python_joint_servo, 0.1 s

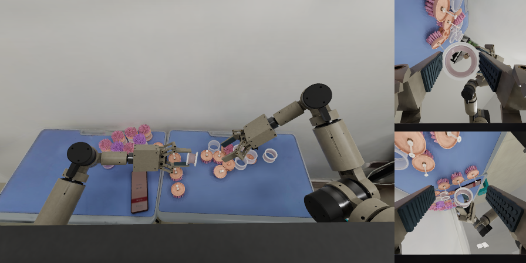R joints 145 -104 72 62 56 -99 -37, 413 -95 154, -16 74 -65, -95 7 31, 68. L joints -92 -106 110 -98 -53 70 -51, 407 33 128, 15 -95 -26, 51 -15 85, 48. Base. Head 0 53. Camera 78 0 721, 60 -1 -80, -1 -100 0
right.servo_j([2.536, -1.809, 1.263, 1.086, 0.983, -1.731, -0.639])
right.gripper.move(0.068)
left.servo_j([-1.605, -1.848, 1.916, -1.707, -0.921, 1.224, -0.892])
left.gripper.move(0.048)
base.move(0.000, 0.000, 0.000)
head.move(0.000, 0.919)

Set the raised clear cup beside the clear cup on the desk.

right.servo_j([2.519, -1.812, 1.276, 1.104, 0.986, -1.721, -0.617])
right.gripper.move(0.069)
left.servo_j([-1.591, -1.835, 1.935, -1.693, -0.966, 1.167, -0.886])
left.gripper.move(0.033)
base.move(0.000, 0.000, 0.001)
